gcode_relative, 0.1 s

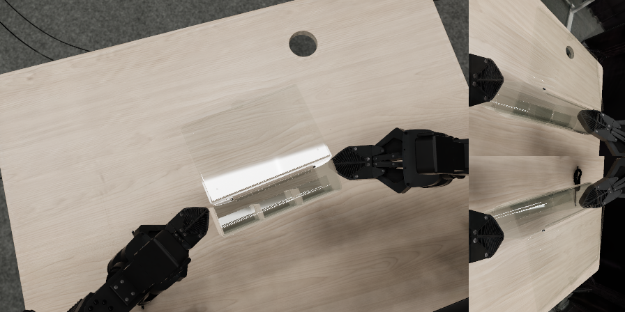R 335 -143 107, 31 72 -62, 95 -25 18, 0. L 309 76 107, 46 -64 -61, -87 -45 -19, 0. Camera 156 66 956, 26 -7 -96, -27 -96 0

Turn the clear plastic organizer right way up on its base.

T1 G91 G1 X-3.8 Y4.1 Z0.5 A-0.6 B-3.4 C0.3 S0.0
T2 G91 G1 X-1.6 Y3.6 Z0.9 A1.1 B-3.2 C-2.0 S0.0
